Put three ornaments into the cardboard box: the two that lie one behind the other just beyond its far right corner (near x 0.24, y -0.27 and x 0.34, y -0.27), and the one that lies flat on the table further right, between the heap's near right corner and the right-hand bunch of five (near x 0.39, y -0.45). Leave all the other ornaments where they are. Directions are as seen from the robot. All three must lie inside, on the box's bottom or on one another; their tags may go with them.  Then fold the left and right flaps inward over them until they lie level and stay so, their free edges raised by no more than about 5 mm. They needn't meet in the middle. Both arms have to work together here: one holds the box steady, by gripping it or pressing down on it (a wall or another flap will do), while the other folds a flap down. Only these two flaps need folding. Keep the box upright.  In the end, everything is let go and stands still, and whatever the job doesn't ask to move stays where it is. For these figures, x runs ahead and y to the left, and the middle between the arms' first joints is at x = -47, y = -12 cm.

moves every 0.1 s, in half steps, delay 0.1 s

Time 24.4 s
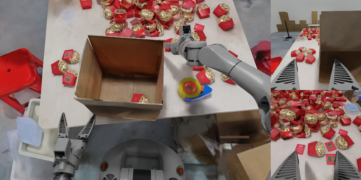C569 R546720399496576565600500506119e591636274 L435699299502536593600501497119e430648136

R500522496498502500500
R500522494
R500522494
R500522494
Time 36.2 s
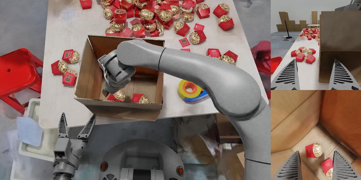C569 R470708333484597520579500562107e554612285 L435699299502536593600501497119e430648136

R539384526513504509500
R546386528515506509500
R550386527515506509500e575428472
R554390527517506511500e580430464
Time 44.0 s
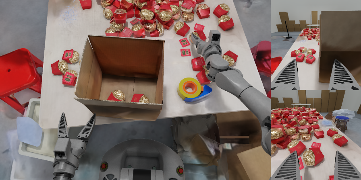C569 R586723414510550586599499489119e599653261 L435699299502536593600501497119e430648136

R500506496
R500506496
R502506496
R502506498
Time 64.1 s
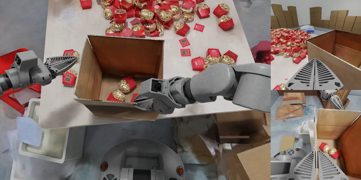C569 R493669301442580512509492599005e613607257 L435671349570544556562499422000e373646217

R506504500
R506504500
R504504500
R504504500
R506504498
R506504498
R504504500 L526498497498500502500
R504504500 L552498495
R504504500 L560502495498502504500
R506504500 L560506493496504504500
R506504500 L558510495496504504500
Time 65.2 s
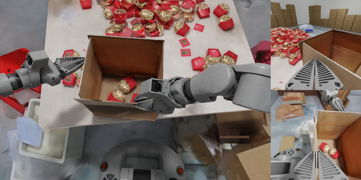C569 R493669301442580512509492599005e613607257 L446672348570546554561499421000e373646219

R504504500 L556512495496502506500
R504504500 L552520495496502506500
R506504500 L550526495496504506500
R506504500 L542534498496504506500
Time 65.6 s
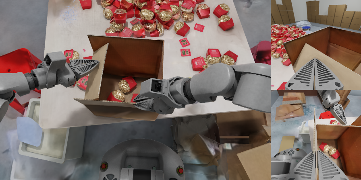C569 R493669301442580512509492599005e613607257 L458677346570551551559499419000e373646224

R504504500 L534534500498502506500
R504504498 L518518501
R506504498 L512520501500500502500
R506504500 L510528501498500502500
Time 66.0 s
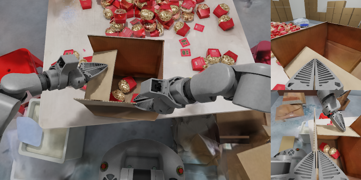C569 R493669301442580512509492599005e613607257 L464683345569554548558499418000e374647227

R504504500 L510524501498502502500
R504504500 L506518504
R504504500 L500514506
R506504500 L500514504500500502500
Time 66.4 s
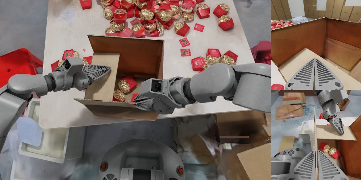C569 R493669301442580512509492599005e613607257 L466687345569555547557499418000e375648228

R506504500 L500514502
R504504500 L498510506
R504504500 L496512506
R506504498 L496510504
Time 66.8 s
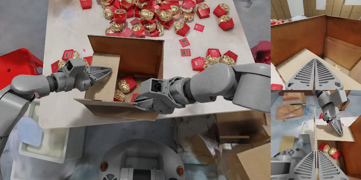C569 R493669301442580512509492599005e613607257 L467690345569556546556499417000e375648229

R506504500 L498514504500498502500
R504504500 L498514504
R504504498 L496512502
R504504498 L494510500
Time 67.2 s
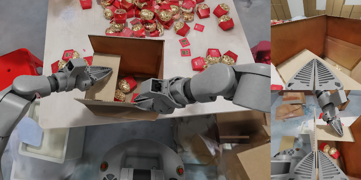C569 R494669301442581512510492599005e613607257 L468690345569556547556500417000e375648229

R502504498 L494510500
R502504498 L494510502
R502502498 L494510502
R502502498 L494510500
R502504498 L494510500
R502504498 L494510502
R502502498498500500535 L494510502
R502502498498500500535 L494510500
R502504500500500500524 L494512500
L494512500
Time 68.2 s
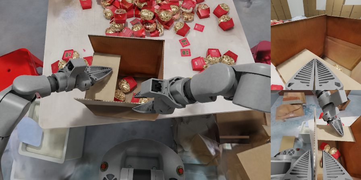C569 R494669301442581512509492599037e613606256 L468690345569556547556500417000e375648229

L494512500
L494512500
L494512500
R516456497 L494510500
R532414494 L494510500
R549420513502506502461 L494512500
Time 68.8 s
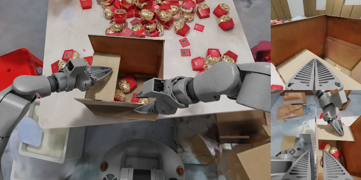C569 R496665300442581511509493599038e614606255 L468690345569555547556500417000e375649229

R557450525500510504461 L494512500
R564462531500512506483 L494512500
R537474520500508504500 L494512500
R537484524500508504500 L494510500
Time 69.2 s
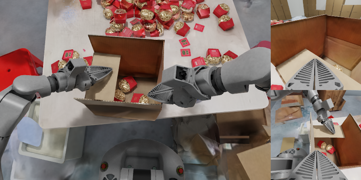C569 R507655304441579514515494599000e619605247 L468690345569555547556500417000e375649229

R554490531500510504500 L494510500
R562490537500514506500 L494512500
R537492522500508506500 L494512500
R535500524500508506500 L494512500
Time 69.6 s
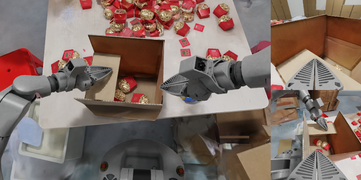C569 R517653310440578519522494597000e622608242 L468690345569555547556500417000e375649229

R548508534498512506500 L494512500
R558510539498516508500 L494512500
R535504524498510506500 L494512500
R521520525498510506500 L494512500
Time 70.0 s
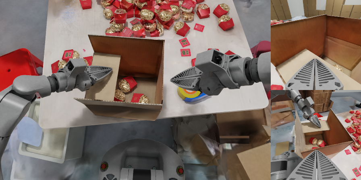C569 R526655316439576523531495595000e624612236 L468690345569555547556500417000e375649229

R522540537498514508500 L494510500
R526548543498516508500 L494512500
R506552540498514508500 L494512500
R488556537498514508500e498532504 L494510500
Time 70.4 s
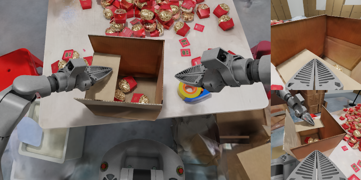C569 R531663324438573529540498592000e625617234 L468690345569555547556500417000e375649229

R483548525498510506500e498528508 L494512500
R465548512496504504500 L494512500
R445524517498502504500 L494512500
R437512515 L494512500
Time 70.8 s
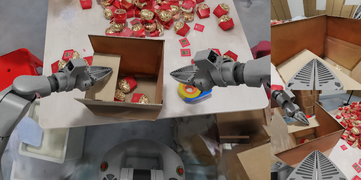C569 R526671330438571533546499589000e624621236 L468690345569555547556500417000e375649229

R437506511 L494512500
R436510505 L494512500
R438516503 L494512500
R442524501 L494512500
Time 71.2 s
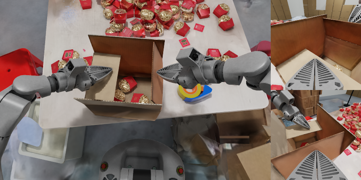C569 R514673332437571533547500589000e621620245 L468690345569555547556500417000e375649229

R444530499 L494512500
R450534499 L494512500
R454536498e482528529 L494512500
R470522498e487524519 L494512500
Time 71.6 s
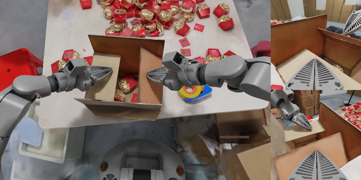C569 R505679333438571533546499589000e618622251 L468690345569555547556500417000e375649229

R480532491 L494512500
R482532497 L494512500
R482526501 L494512500
R486520501 L494512500
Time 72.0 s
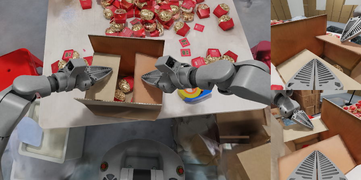C569 R501685333437571532546500589000e616626253 L468690345569555547556500417000e375649229

R488516503 L494512500
R490514503 L494512500
R492512502 L494510500
R494506500 L494510500
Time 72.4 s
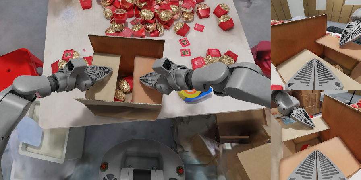C569 R499689333437571532546500589000e615628254 L468690345569555547556500417000e375649229

R494504500 L494512500
R494506502 L494512500
R494508500 L494512500
R496508502 L494512500
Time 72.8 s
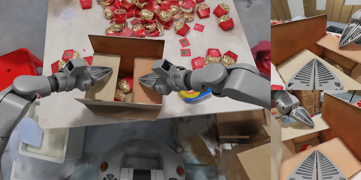C569 R498690333437571532546500589000e615628254 L468690345569555547556500417000e375649229

R496510500 L496510500
R498508498 L496510498
R500508498 L496510498
R500508498 L498510498
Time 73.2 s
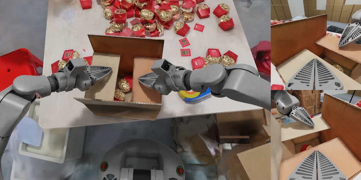C569 R498690333437570533546500589000e615628254 L467690346568556547557500418000e375648229

R500508498 L498510498
R500508498 L498510498
R500508498 L498510498
R500508498 L498510498
R500508498 L498510498
R504468498 L494470496
R508428498 L488430497
R532410498502500498540 L462416498500500500540
R556416499502500500540 L438424497500500500540
R574430496500500500540 L420442496498498502540
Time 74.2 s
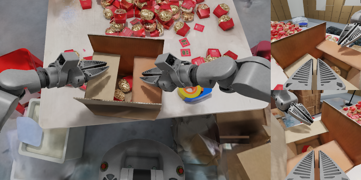C569 R502679332437571532546501589024e616624253 L463677345569556547556500417024e374643229

R584436500502502500540 L415454492498498502540
R588438499502502500540e526494453 L411460493498500502540
R586442497502502500540e522498455 L411462493498500500540
R554482493498502500540 L446480497500498500540e497488488
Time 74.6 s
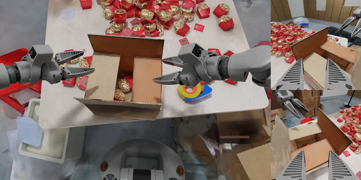C569 R518665331437571532545499589085e621620245 L446666343569556546556499417086e371636224

R518496499500502500528 L480502501500498502526
R502498500500500500512 L496504500498500500510
hold
hold
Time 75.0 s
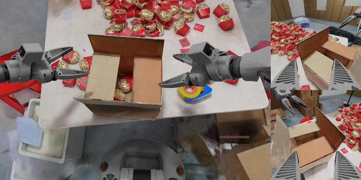C569 R523664331437571533546500589119e622620242 L442664343568557546556499417119e371634223

hold
hold
hold
hold
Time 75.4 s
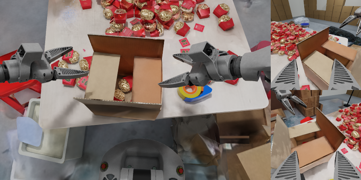C569 R522664331437571532546500589119e622620242 L442664343568557546556499417119e371634223

hold
hold
hold
hold
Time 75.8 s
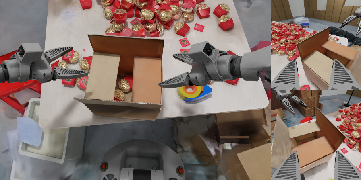C569 R522664331437571532546500589119e622620242 L442664343568557546556499417119e371634223

hold
hold
hold
hold
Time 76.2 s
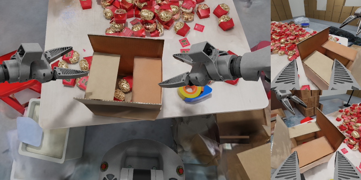C569 R522664331437571532546500589119e622620242 L442664343568557546556499417119e371634223

done
